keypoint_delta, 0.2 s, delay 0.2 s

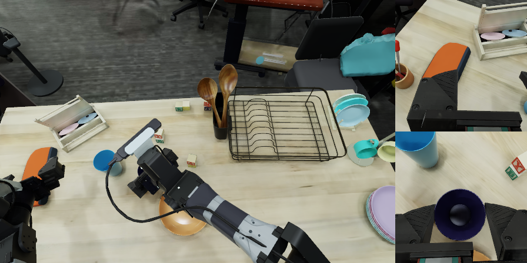R -162 673 223, -53 72 44, 65 0 76, 74. L -455 564 186, -42 46 79, 88 0 47, 93. Camera 777, 0 88 47, 100 0 0

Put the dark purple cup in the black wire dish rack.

R506476497505502504499501496 L500500500500500500500501500
